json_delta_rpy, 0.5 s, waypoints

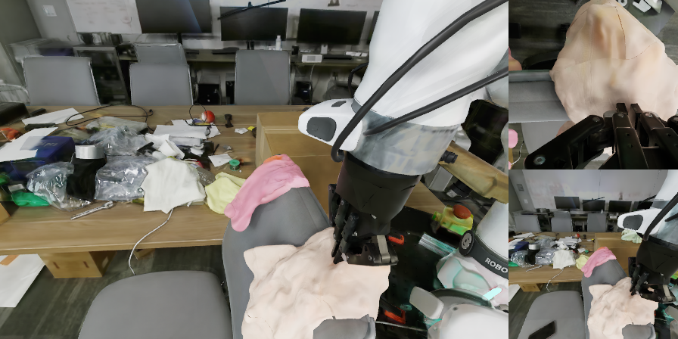R 287 260 373, 2 2 -100, -56 83 0, 8. Camera 303 507 665, 37 -73 -58, -88 -47 3

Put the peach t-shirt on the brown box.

{"arm": {"position": {"x": 1.2, "y": -6.0, "z": 34.8}, "rotation": {"roll": -0.8, "pitch": 1.2, "yaw": -0.2}, "grip": 0.00}}
